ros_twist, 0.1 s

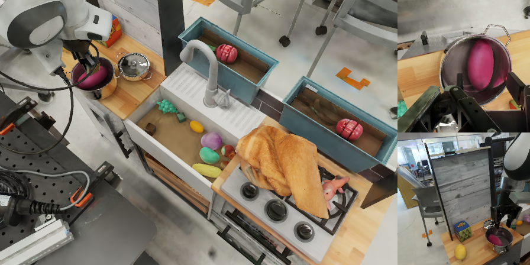R 517 176 128, -2 24 -97, 13 96 23, 57. Camera 323 -401 766, 34 29 -90, 65 -76 0

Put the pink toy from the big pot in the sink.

twist: {linear: {x: -0.002, y: 0.005, z: -0.004}, angular: {x: 0.00, y: 0.00, z: 0.00}}
gripper: {position: 0.056}
